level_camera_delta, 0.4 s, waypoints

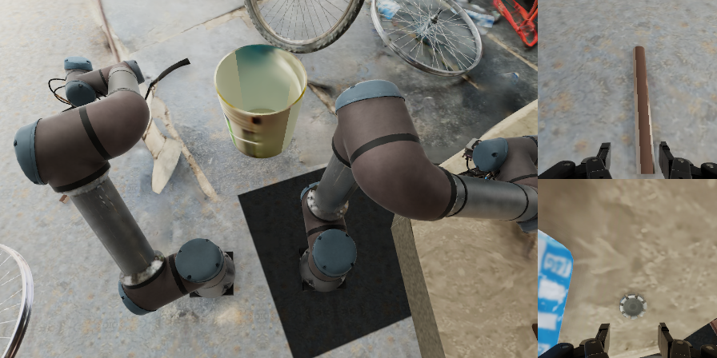R 630 858 445, -7 97 24, -96 0 -27, 51. L -648 960 620, -19 88 -43, -93 -2 38, 52. Camera 1043, 1 89 45, 100 -1 0

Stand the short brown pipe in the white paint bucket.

R500500500 L470527470496498500501
